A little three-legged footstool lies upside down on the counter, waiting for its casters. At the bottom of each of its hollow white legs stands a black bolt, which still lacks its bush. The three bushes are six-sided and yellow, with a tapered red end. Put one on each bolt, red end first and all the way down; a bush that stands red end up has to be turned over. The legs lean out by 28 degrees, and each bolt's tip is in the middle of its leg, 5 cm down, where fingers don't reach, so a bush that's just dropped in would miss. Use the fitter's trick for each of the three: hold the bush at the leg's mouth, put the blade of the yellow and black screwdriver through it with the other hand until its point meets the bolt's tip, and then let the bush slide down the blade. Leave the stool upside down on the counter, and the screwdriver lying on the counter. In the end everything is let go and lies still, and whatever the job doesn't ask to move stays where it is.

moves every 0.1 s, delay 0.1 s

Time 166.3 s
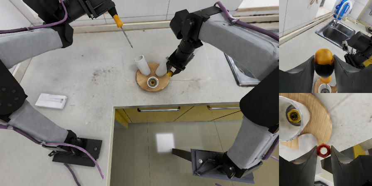C566 R533619324496599512571511431022 L472559367588487546537458417032

R523514477490514509490
R523515475490515510490
R520512476491514509490
R519511474491514510490
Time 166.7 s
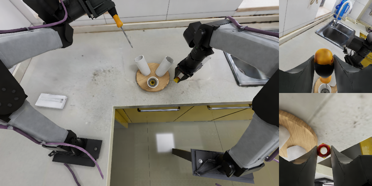C566 R543627320490600502560507420022 L472559367588487546537458417032

R515510474492514510490
R514508473492513510490
R508503480494510507490
R503503484496507506490
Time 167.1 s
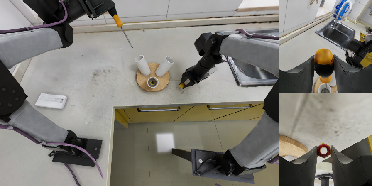C566 R549633314483598494548503412022 L472559367588487546537458417032

R501504486497506505490
R501505484497505504490
R503504485497505504490
R502503487497505503490
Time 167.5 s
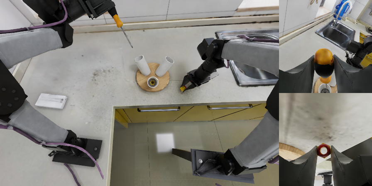C566 R550636312479597493543503410022 L472559367588487546537458417032

R501501488498504503490
R499502489498503502490
R499503489498503502490
R499505490498502502490
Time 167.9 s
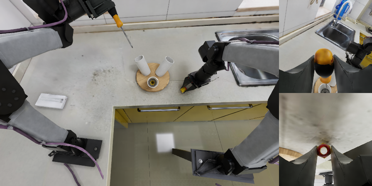C566 R551638311477597493542503409022 L472559367588487546537458417032

R499504489498502502490
R499502489497502501490
R499502489497502501490
R499502489497502500490
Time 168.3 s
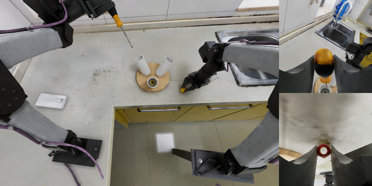C566 R551638312476597493541504409022 L472559367588487546537458417032

R499502489497502500490
R499502489497502500490
R500502490
R501501492
R502501495
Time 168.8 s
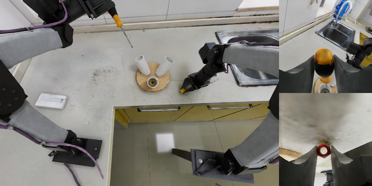C566 R550638310474596492539503408022 L472559367588487546537458417032

R502501497
R502501498
R502501498
R502501499
